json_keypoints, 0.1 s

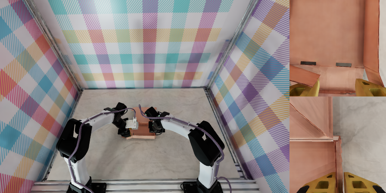R 331 -74 48, 26 6 -96, -3 -100 -7, 6. L 320 96 46, -5 -43 -90, -100 0 5, 39. Camera -56 -8 860, 64 0 -77, -1 -100 -1
{"right": {"points": [300.3, -81.1, 163.4, 331.8, -60.7, 48.7, 331.1, -86.6, 46.8]}, "left": {"points": [325.6, 147.6, 153.8, 290.7, 96.1, 47.0, 349.6, 96.2, 44.0]}}

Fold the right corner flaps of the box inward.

{"right": {"points": [301.0, -80.8, 163.1, 332.4, -63.8, 48.1, 331.7, -83.7, 46.7]}, "left": {"points": [325.9, 144.6, 156.9, 293.7, 91.5, 49.9, 353.6, 91.1, 48.8]}}
